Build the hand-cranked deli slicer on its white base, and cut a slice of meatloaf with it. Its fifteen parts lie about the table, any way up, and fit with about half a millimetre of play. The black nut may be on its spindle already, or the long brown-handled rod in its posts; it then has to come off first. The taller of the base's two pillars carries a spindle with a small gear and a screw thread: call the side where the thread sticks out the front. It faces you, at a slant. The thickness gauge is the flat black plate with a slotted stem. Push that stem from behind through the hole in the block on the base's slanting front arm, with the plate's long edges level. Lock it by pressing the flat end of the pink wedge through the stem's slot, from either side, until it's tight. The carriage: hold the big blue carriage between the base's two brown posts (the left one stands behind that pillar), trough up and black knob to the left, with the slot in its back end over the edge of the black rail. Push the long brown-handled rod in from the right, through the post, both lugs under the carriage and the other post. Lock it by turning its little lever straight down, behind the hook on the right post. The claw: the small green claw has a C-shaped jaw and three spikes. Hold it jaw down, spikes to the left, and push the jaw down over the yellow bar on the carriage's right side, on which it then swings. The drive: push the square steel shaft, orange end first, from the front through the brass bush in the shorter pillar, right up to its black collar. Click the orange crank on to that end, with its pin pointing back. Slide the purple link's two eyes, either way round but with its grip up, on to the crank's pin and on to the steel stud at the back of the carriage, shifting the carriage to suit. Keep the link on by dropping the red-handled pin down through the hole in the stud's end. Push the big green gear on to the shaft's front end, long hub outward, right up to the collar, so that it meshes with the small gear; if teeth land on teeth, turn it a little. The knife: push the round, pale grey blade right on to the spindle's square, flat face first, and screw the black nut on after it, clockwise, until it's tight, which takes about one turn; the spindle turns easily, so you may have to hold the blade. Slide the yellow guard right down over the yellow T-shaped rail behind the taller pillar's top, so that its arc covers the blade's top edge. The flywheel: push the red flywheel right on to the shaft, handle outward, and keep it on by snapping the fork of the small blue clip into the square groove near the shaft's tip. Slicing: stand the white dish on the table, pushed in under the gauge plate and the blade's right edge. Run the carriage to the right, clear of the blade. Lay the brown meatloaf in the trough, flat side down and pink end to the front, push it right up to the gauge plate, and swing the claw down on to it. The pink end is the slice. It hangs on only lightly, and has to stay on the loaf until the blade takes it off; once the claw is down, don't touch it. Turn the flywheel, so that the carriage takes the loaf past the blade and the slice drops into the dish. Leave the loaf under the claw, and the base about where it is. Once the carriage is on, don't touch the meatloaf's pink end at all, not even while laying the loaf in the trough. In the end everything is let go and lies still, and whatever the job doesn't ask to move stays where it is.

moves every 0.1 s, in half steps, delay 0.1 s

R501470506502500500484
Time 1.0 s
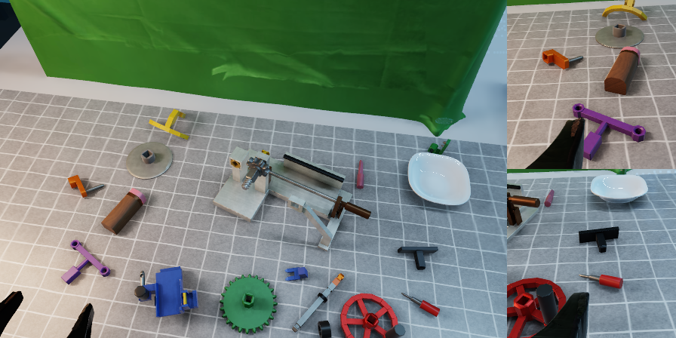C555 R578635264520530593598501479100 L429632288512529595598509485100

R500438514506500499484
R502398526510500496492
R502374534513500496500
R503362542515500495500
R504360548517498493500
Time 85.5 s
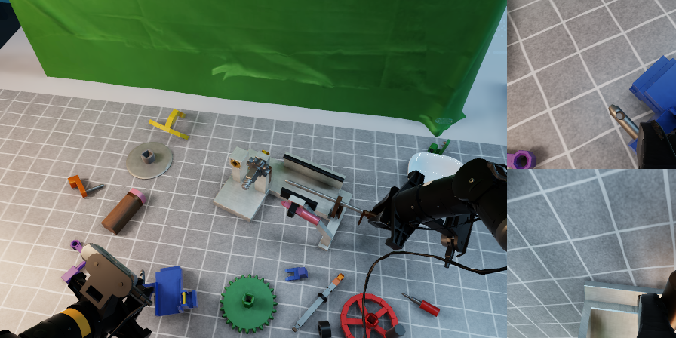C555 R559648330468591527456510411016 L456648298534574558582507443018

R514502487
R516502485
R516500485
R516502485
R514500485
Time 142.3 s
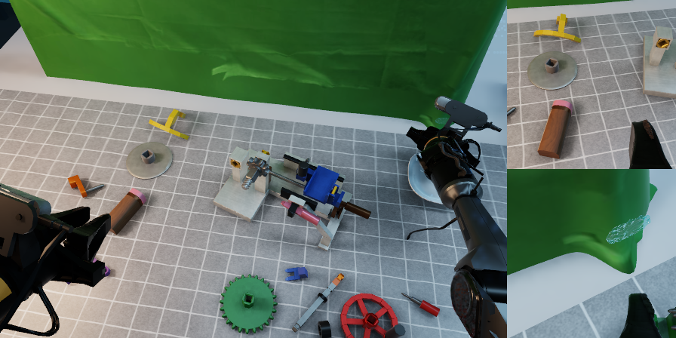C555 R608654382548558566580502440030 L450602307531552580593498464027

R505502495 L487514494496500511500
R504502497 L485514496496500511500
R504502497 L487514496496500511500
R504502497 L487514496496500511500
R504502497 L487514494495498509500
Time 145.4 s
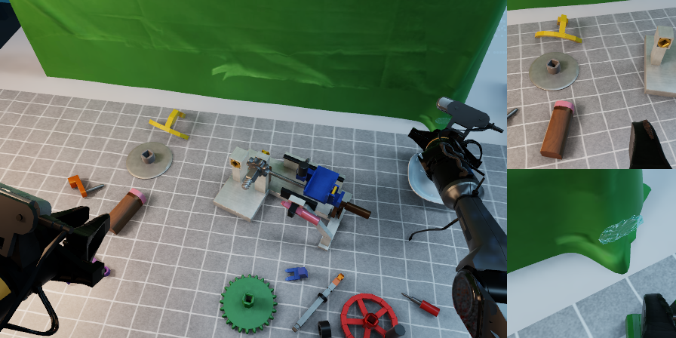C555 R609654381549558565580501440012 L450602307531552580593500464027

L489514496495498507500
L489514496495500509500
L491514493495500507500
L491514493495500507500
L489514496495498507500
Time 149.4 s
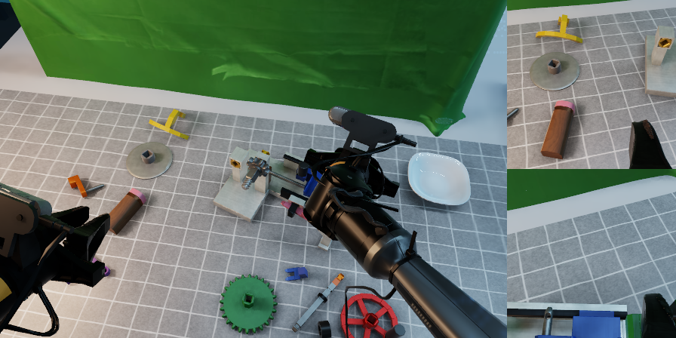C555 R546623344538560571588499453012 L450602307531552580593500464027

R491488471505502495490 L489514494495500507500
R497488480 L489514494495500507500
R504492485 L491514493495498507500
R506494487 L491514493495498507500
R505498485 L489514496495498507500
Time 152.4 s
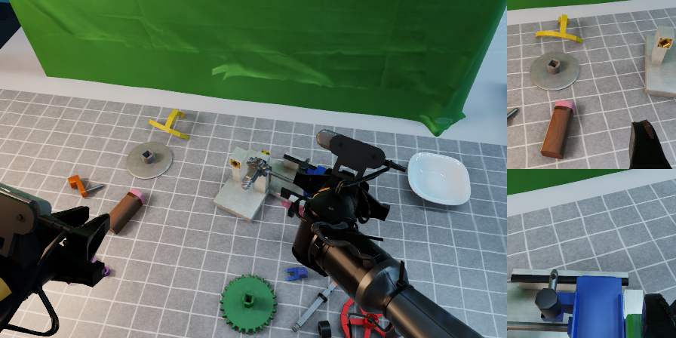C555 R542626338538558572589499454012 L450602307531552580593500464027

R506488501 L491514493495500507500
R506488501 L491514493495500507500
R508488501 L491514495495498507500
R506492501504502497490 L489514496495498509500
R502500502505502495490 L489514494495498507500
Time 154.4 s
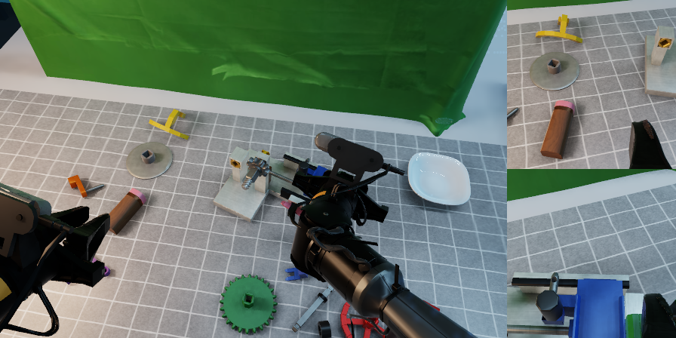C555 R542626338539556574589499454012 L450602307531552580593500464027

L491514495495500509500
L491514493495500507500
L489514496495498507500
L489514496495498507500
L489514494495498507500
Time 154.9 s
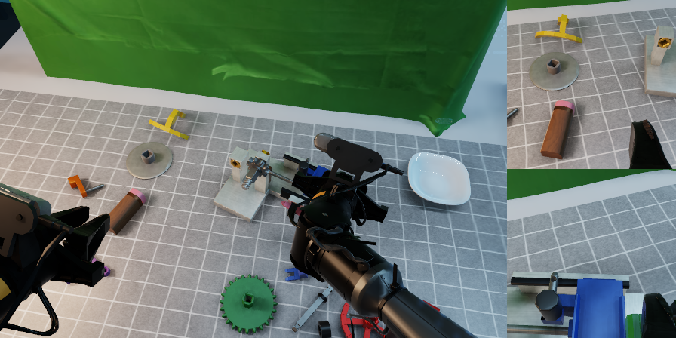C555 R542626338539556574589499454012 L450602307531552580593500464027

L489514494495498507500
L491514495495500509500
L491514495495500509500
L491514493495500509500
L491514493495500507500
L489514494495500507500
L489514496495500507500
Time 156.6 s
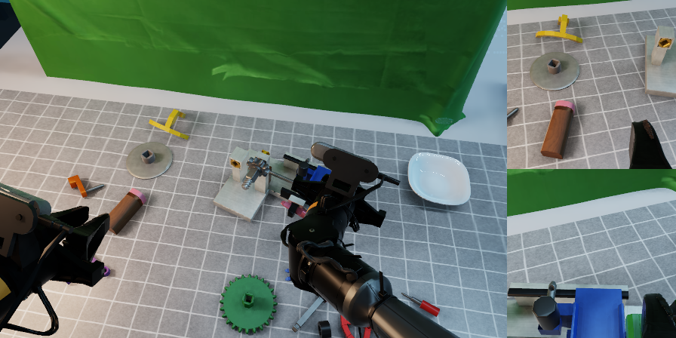C555 R542627338542547578588499453012 L450602307531552580593500464027

R495514485 L489514494495500509500
R495514485 L491514493495500507500
R495514485 L489514496495500507500
R495514485 L491514495495500507500
R495514483 L491514493495498507500
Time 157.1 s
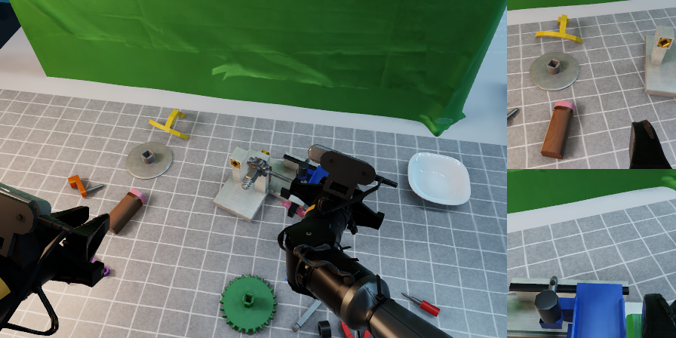C555 R541627337542547578589498454012 L450602307531552580593500464027

R495512483 L491514493495498507500
R498510490490500504490 L489514496495498507500
R499508496487498506490 L489514496495500509500
R502506502483498507490 L491514493495500509500
R500506502483498509490 L491514493495500509500
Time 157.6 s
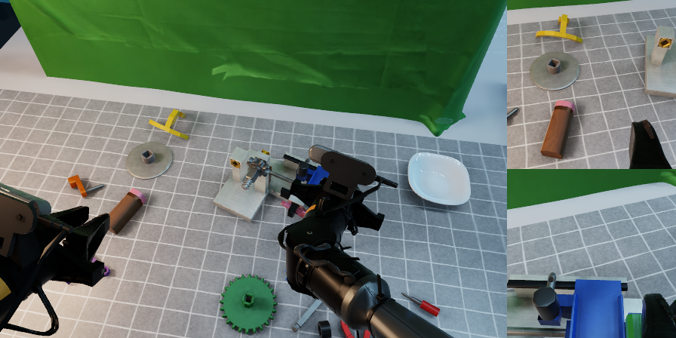C555 R542627337542550576588498453012 L450602307531552580593500464027

R501506504489496506490 L489514496495498507500
R501506506492498503490 L489514496495498507500
R501504504 L489514494495498507500
R499502504 L489514494495500507500
L491514495495500507500
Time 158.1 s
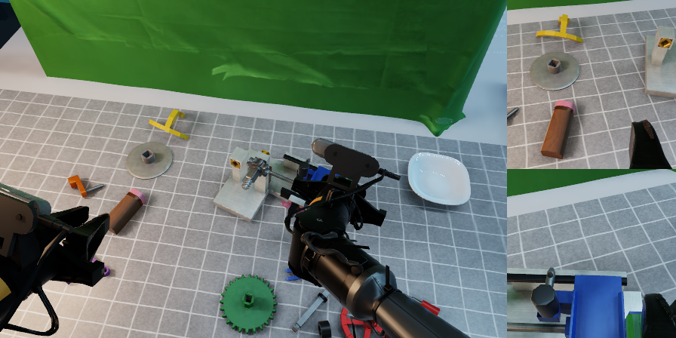C555 R542628337540555573588497454012 L450602307531552580593499464027

L491514493495500509500
L491514493495500507500
L489514496495498507500
L489514496495498507500
L489514494495498507500
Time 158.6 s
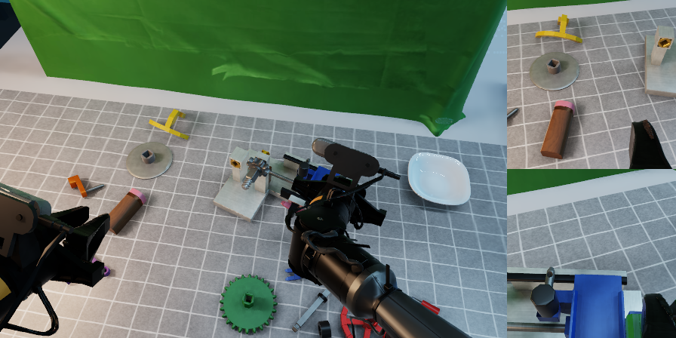C555 R542628338540555573588497453012 L450602307531552580593500464027

L489514494495500507500
L491514495495500509500
L491514493495500509500
L491514493495498507500
L489514496495498507500
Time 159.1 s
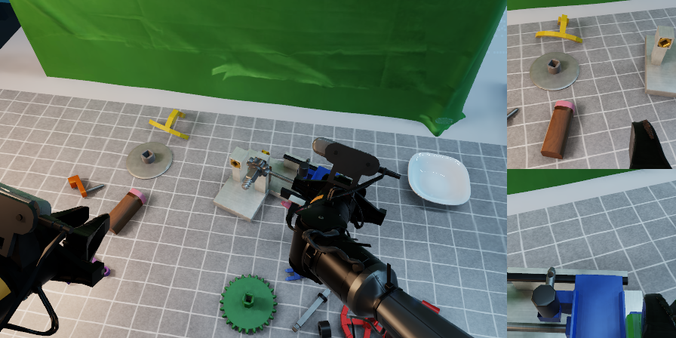C555 R542628338540555573589497454012 L450602307531552580593500464027

L489514496495498507500
L489514496495500507500
L489514496495500507500
L491514493495500509500
L491514493495500507500
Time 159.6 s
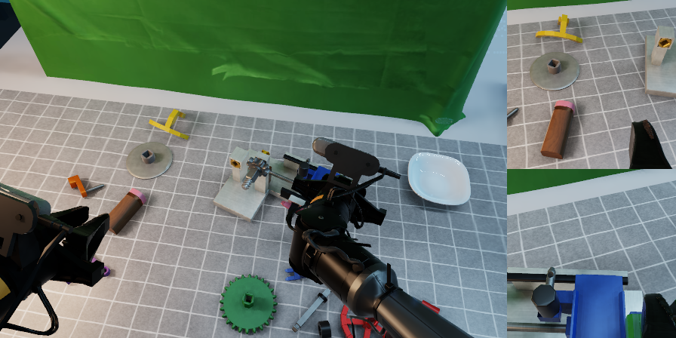C555 R542628338540555573589497454012 L450602307531552580593500464027

L491514493495498507500
L489514496495498507500
L489514496495498507500
L489514494495500509500
L489514496495500509500
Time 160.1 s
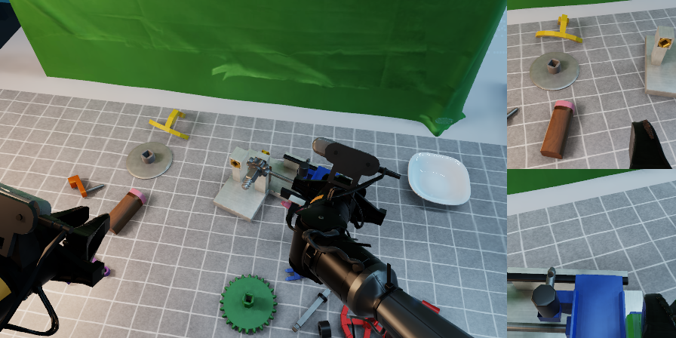C555 R542628338540555573589497454012 L450602307531552580593500464027

L489514496495500507500
L491514493495500507500
R500506500 L491514493495498507500
R500512500 L491514493495498507500
R500518498498500502490 L489514496495498507500
R501522496 L489514496495500507500
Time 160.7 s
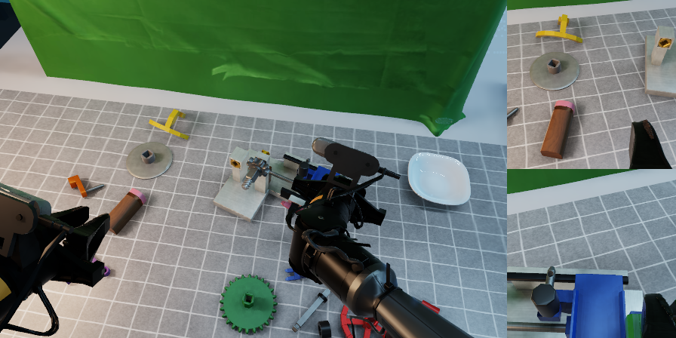C555 R542629338540556573589497454012 L450602307531552580593500464027

R501524494496502501490 L491514493495500507500
R503522493 L491514493495500509500
R503516493 L491514493495500507500
R502506498500500498490 L489514496495498507500
R502498500502498498490 L489514496495498507500
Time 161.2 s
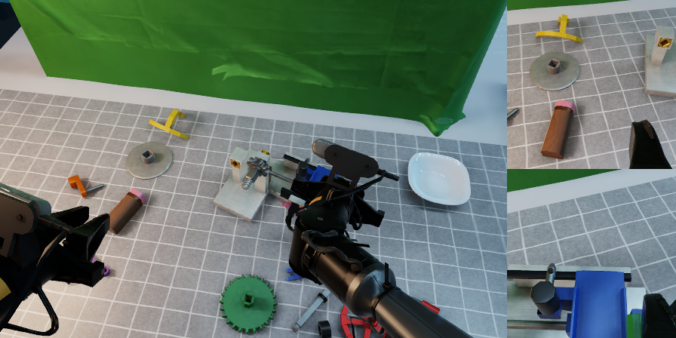C555 R542630338539556573589498454012 L450602307531552580593500464027

L491514495495498507500
L491514493495500507500
R504502497 L491514493495500507500
R504502497 L489514496495500509500
R504502497 L489514496495500507500
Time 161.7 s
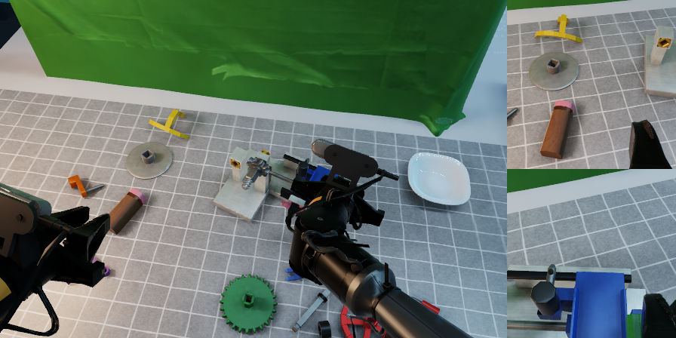C555 R542630338539556573589498454012 L450602307531552580593500464027

R504502497 L489514496495498507500
R504500497 L491514493495498507500
R504500497 L491514493495498507500
L489514496495500507500
L489514496495500509500
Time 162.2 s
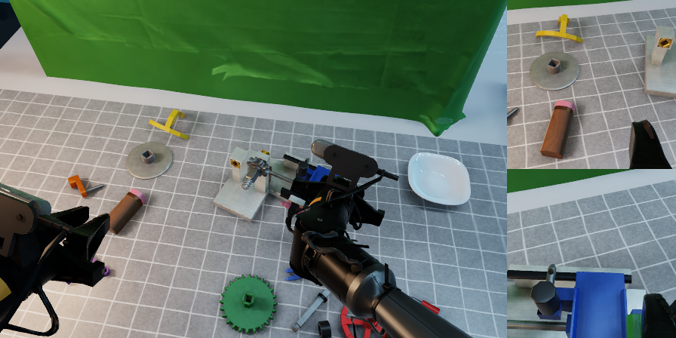C555 R542630338539555574589498455012 L450602307531552580593499464027

L491514493495500509500
L491514493495498507500
L491514495495498507500
L489514496495498507500
L489514496495500507500
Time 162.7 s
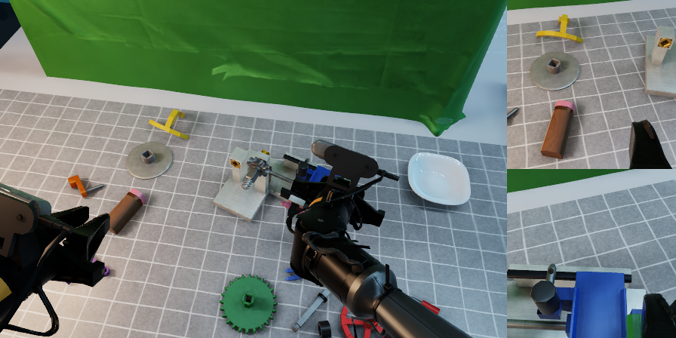C555 R542630338539555574589498455012 L450602307531552580593500464027

L489514494495500507500
L491514493495500509500
L491514493495500507500
L491514495495498507500
L489514496495498507500
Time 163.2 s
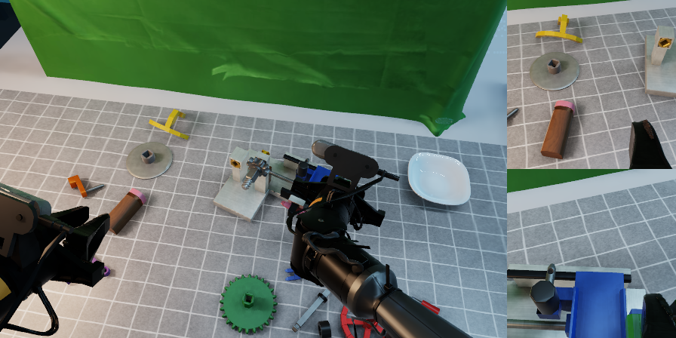C555 R542630338539555574589498455012 L450602307531552580593500464027

L489514496495498507500
L489514494495500507500
L489514494495500507500
L491514493495500509500
L491514493495500507500
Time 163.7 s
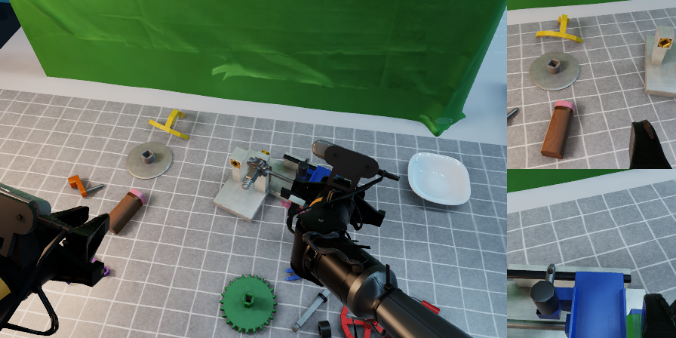C555 R542630338539555574589498455012 L450602307531552580593500464027

L491514495495498507500
R494500503 L489514496495498507500
R489498506 L489514496495498507500
R485498507 L489514496495500507500
R481498509 L489514494495500507500
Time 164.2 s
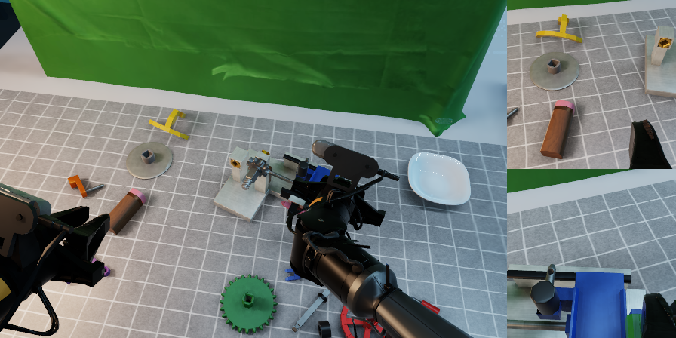C555 R542630338539555574589498454012 L450602307531552580593499464027

R483498509 L491514493495500509500
R482498511 L491514493495500507500
R480498512 L491514495495498507500
R481498509 L489514496495498507500
R485498509 L489514496495498507500
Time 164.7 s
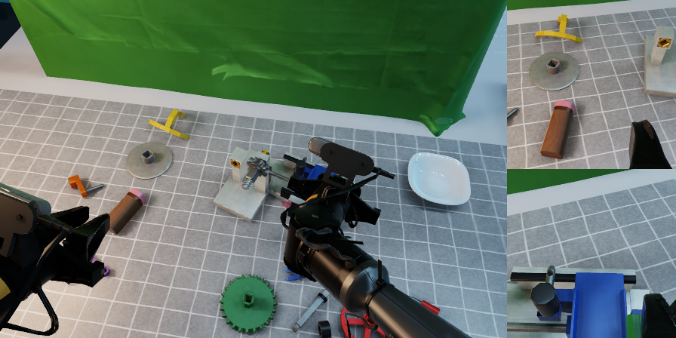C555 R540630339540556573588498453012 L450602307531552580593500464027

R487498506 L489514496495500509500
R489498506 L489514494495500507500
R489498506 L491514493495500507500
R489498506 L491514495495500507500
R489498506 L491514495495498507500
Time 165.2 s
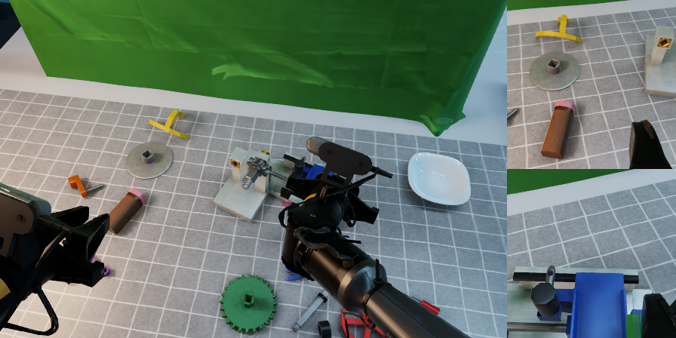C555 R540630339540556573588498453012 L450602307531552580593500464027

R489498506 L491514493495498507500
R489498506 L491514493495498507500
R491498506 L489514496495500509500
R494500503 L489514496495500509500
L489514496495500509500
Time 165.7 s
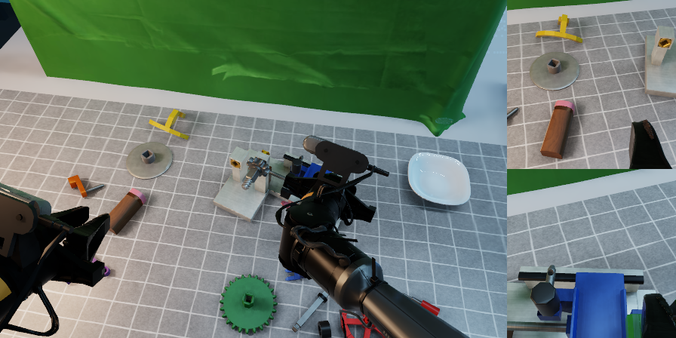C555 R539630340539555573589498454012 L450602307531552580593500464027

L491514493495498507500
L491514493495498507500
L489514496495498507500
L489514496495500507500
L489514496495500507500
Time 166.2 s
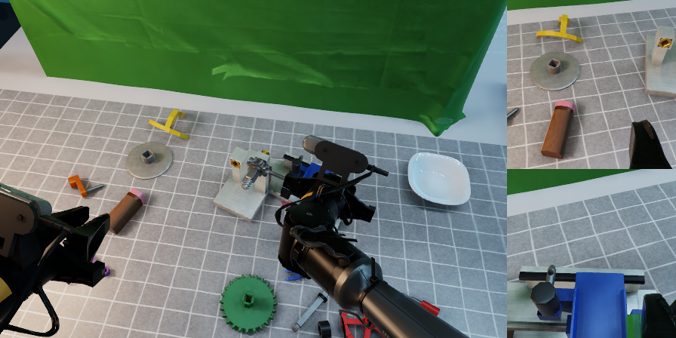C555 R539630340539555573589498454012 L450602307531552580593500464027

L489514494495500507500
L491514493495500507500
L491514495495498507500
L491514495495498507500
L489514496495498507500
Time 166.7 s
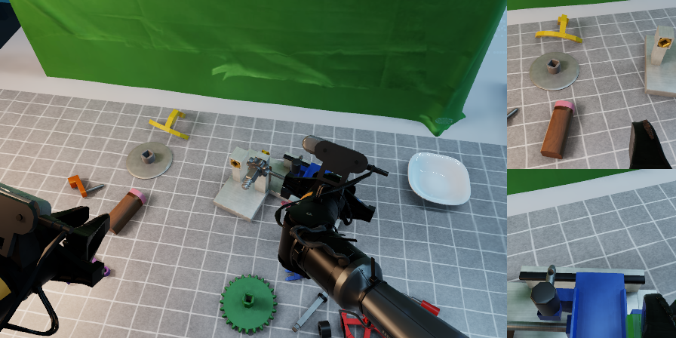C555 R539630340539555573589498454012 L450602307531552580593500464027

L489514494495500507500
L489514494495500507500
L491514495495500509500
L491514493495500507500
L489514496495498507500
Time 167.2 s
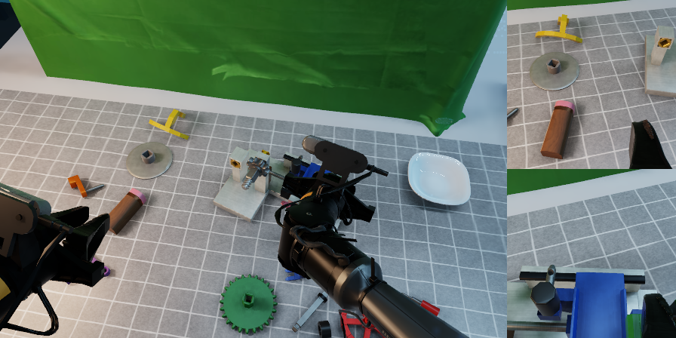C555 R539630340539555573589498454012 L450602307531552580593500464027

R500498500500500500514 L521512502496506501492
R500500500500500500514 L550512509499514494492
R500500500500500500511 L555506511501516492495
L563514513501518492500
L573524510496520490500
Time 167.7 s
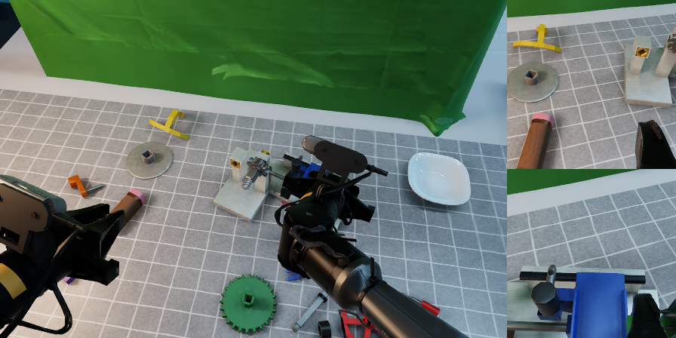C555 R538630340539555573589498454024 L458602309541548578590494457019

L583530508497524492500
L556528505495516497500
R493488485 L555530501496514499500
R486476468 L563536499495516497500
R482466454 L577538497497518494500
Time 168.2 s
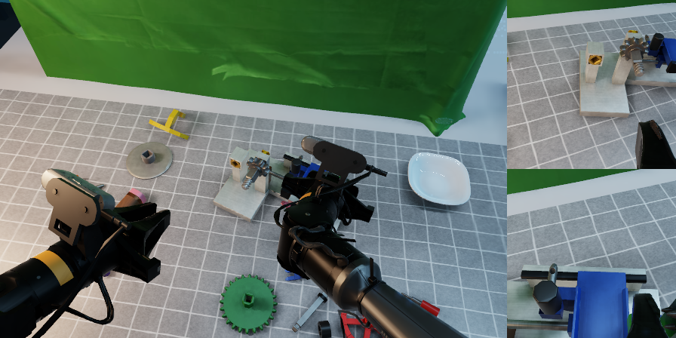C555 R537629339538555574589498455024 L473605310554546571583486446019

R491474461 L553530499498514498500
R517472456491500497500 L554534495496512499500
R540468448487498496500 L561540489496514499500
R554458438483496497500 L577546487495516497500
R545470456487500498500 L551538489496510499500
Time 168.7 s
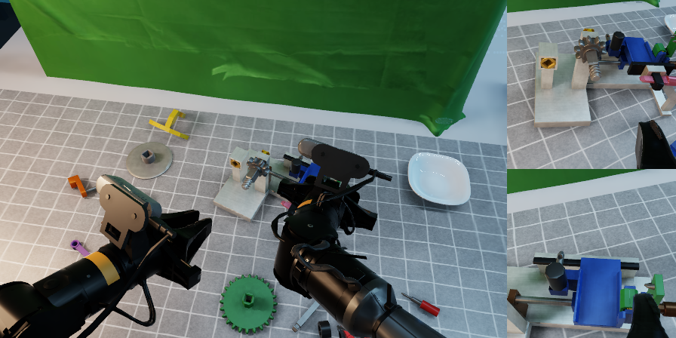C555 R537620331536557574591498458024 L487611309563544564576482438019

R547474453487498498500 L551540487496508499500
R549478445486494498500 L556544482496508499500
R557472433483492497500 L569554476496510499500
R542478452487494498500 L548544482498508502500
R540480448490492500500 L543546478499506504500
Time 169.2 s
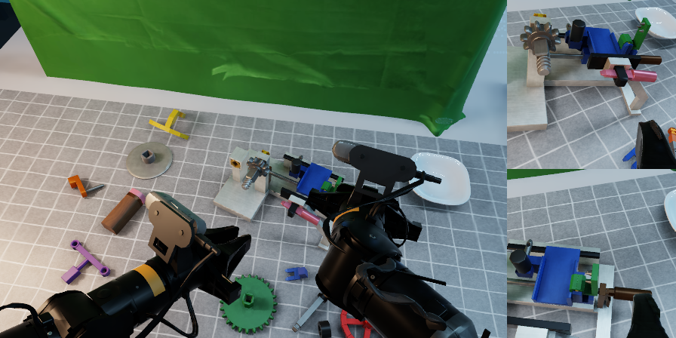C555 R545613321533562571592495462024 L499617306568542560572476435019

R542484438488488500500 L546554474499508506500
R548480427488486500500 L557564468499508506500
R535486445490490500500 L538552475499506506500
R529488444492486499500 L534554472501506508500
R531492434492482499500 L535560466504504510500
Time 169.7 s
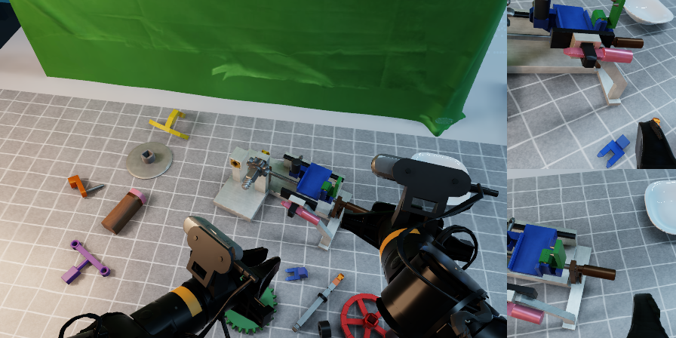C555 R552608311527566570595494469024 L509625301570542558570476433019

R537490420490480502500 L543572458504506511500
R525492443492484501500 L527556469504504510500
R516498453496480503500 L520558466506504511500
R514506453500476502500 L519564460509504515500
R515508447502470502500 L524576451511504518500
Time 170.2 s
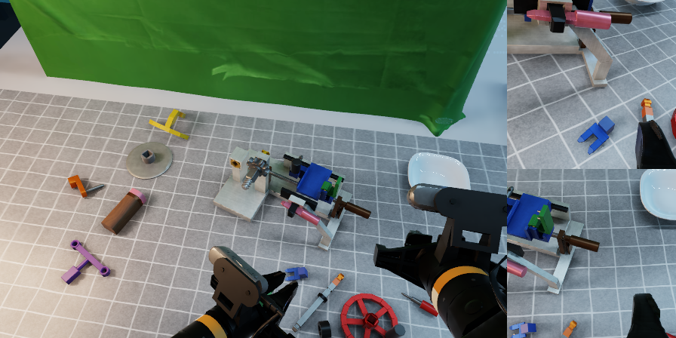C555 R558606298518569570598494481024 L516636294569543559570481431019

R508504464502478502500 L514560463509502515500
R503502473506480501500 L506556464511502516500
R501502480509482503500 L502554463513504516500
R503502481510482500500 L501556461513504518500
R502500486508484501500 L498548468511504516500
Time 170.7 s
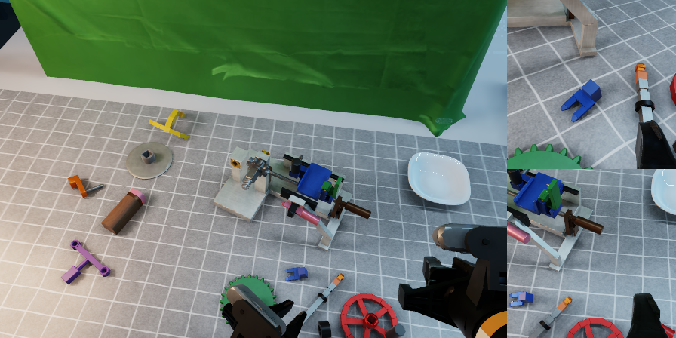C555 R560606292508567574600495495024 L518646287565543562572492431019

R502498486512484500500 L503542481511504514500
R503498483514484500500 L505538491508504513500
R502496486514486500500 L510534496508504511500
R502494486516488499500 L510522496503504508500
R504492487516488499500 L510510496503504504500
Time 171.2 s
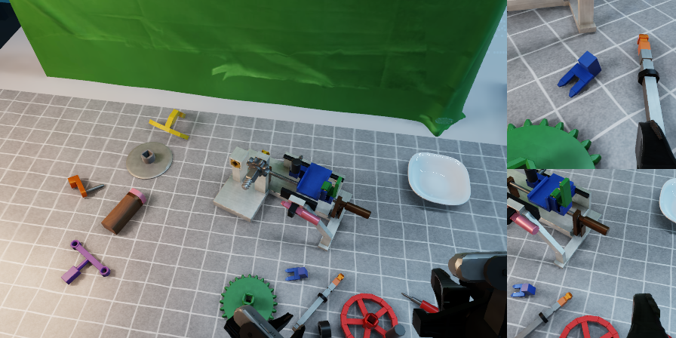C555 R561605289501561579600494503024 L519653285562544565572500431019

R504494489516490499500 L507506495
R505492491516492497500 L505506495
R504492489518492497500 L505506495501506504500
R505494493514496498500 L505506495499506504500
R501496496510496500500 L505506495499504504500
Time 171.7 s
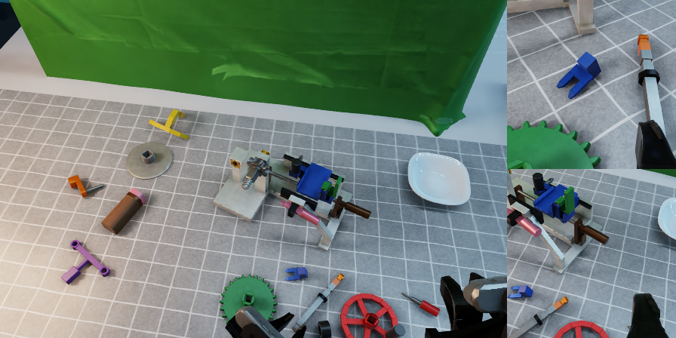C555 R563604286498554584599491508024 L519652285562543565572501431019

L505506495
L505506495499504504500
L505506493499506504500
L505508493499506504500
L505508493499506504500
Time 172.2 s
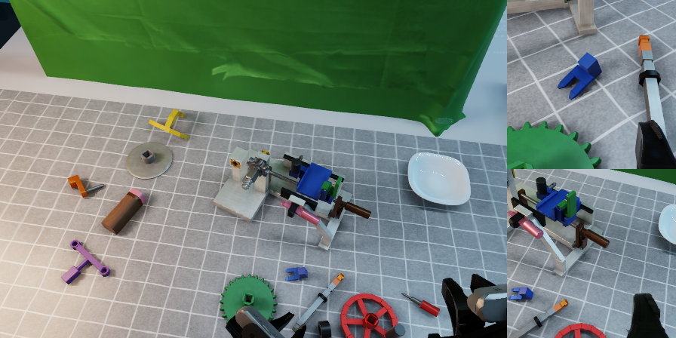C555 R563604286497552585599491509024 L519652286562543566572501431019

L505508493499506504500
L505508493498506502500
L505508493498504502500
L505508493499506504500
L505508493499506504500
L505508493499506504500
L505508493499506504500
L505508493499506504500
L505508493499506504500
L505506495
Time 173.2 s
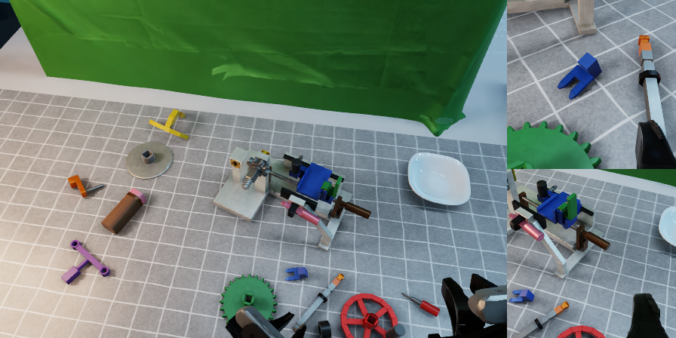C555 R563604286497551586599491509024 L519652285562543565572501431019

L503506495
L502504498
hold
hold
L519512513
L546530545
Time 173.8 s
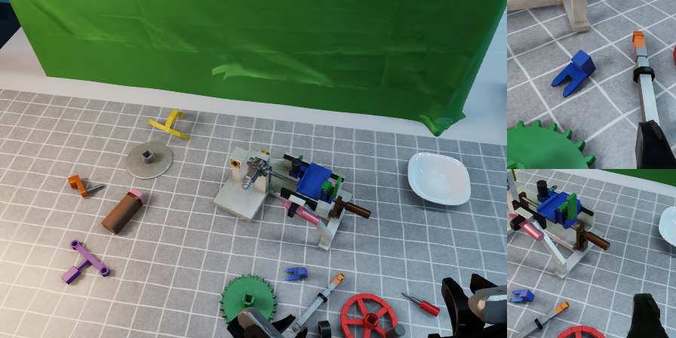C555 R563604286497551586599491509024 L520653285563544564571501430019

L557536559
L540528542
L520514519
L507506503
L504502499
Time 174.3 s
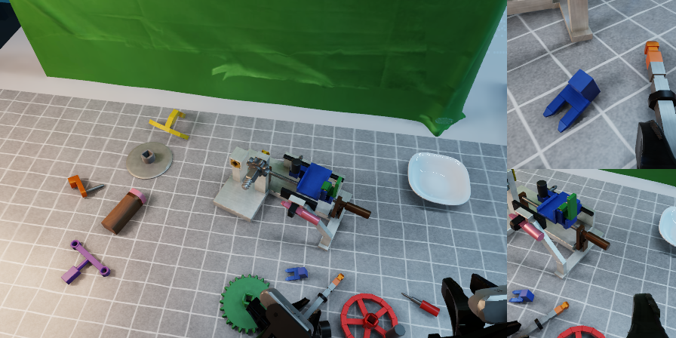C555 R563604286497551586599491509024 L527658293563545564570503429019

hold
hold
hold
hold
hold
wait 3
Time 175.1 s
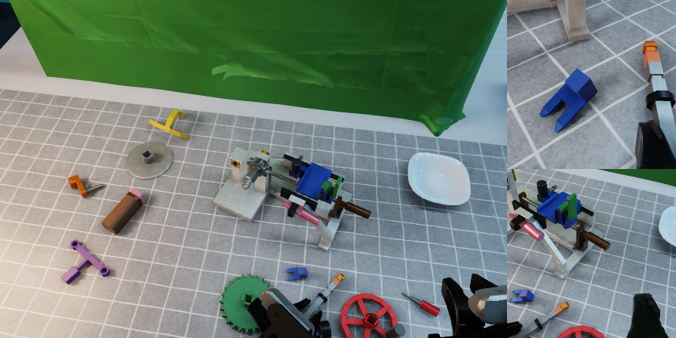C555 R563604286497551586599491509024 L527658293563545564571502429019

L500500500502500500481
L500500500502500500481
L500500502502500500491
L498500502502500500491
L498500502502500500491
hold
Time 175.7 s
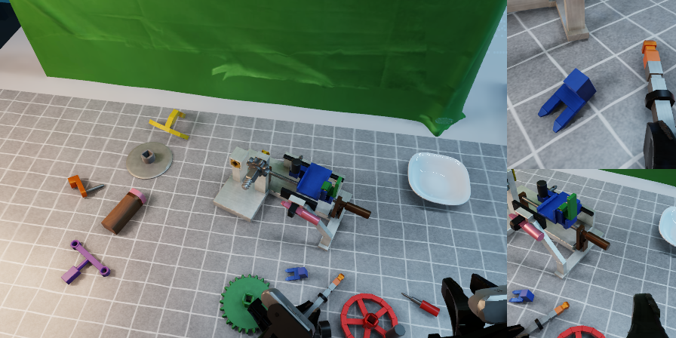C555 R563604286497551586599491509024 L527658292563545563570502429010

hold
hold
hold
L496468499
L493436497
L467408485
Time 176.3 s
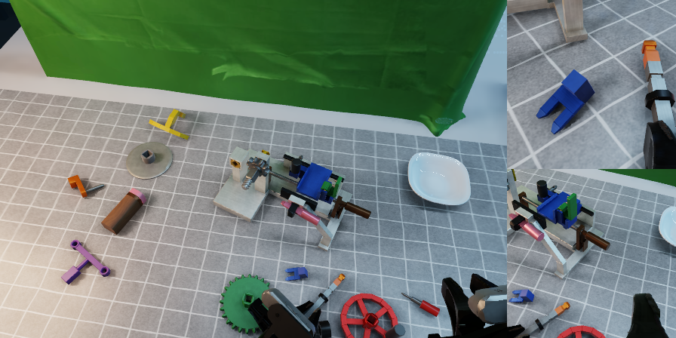C555 R563604286497551586599491509024 L527656292563545563570502429010

L441390474
L412404487507494507491
L395424506513490516491
L391454548523484528491
L391476576531480535491
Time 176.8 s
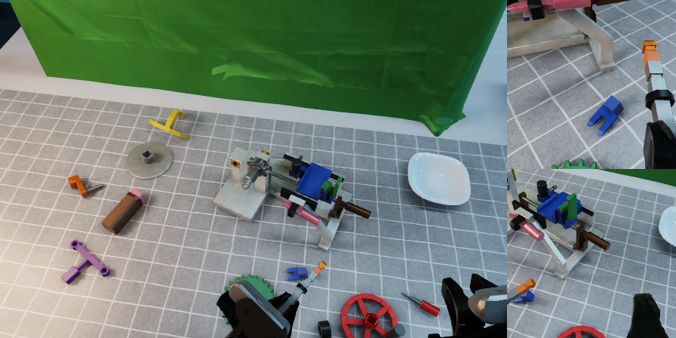C555 R563604286497551586599491509024 L512638292558544569572511432010

L393488596534476543491
L390486600536472544491
L385484597535472547491
L380484592533472549491
L384490593530472554491
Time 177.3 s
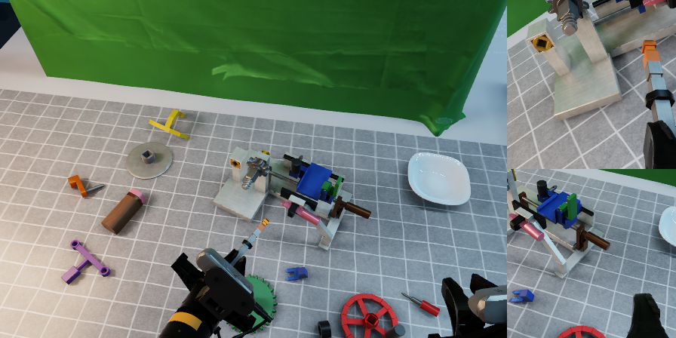C555 R563604286497551586599491509024 L493638310535542584573544448010

L389494597526470554491
L440506598517478542491
L489512597512486524491
L523508583508494509491
L532500567507500503491
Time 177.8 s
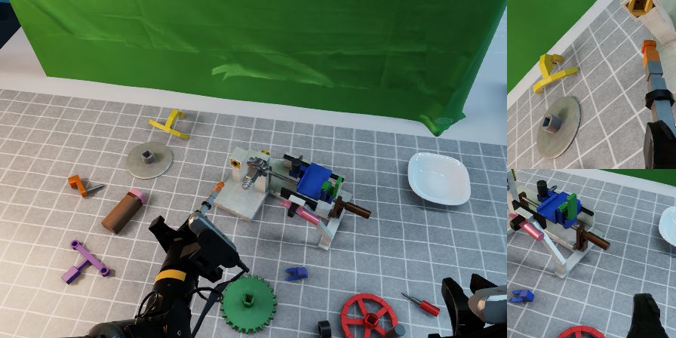C555 R563604286497551586599491509024 L479642330509538592563570466010

L523494541
L514492520
L507490507
L505490505
L505490505
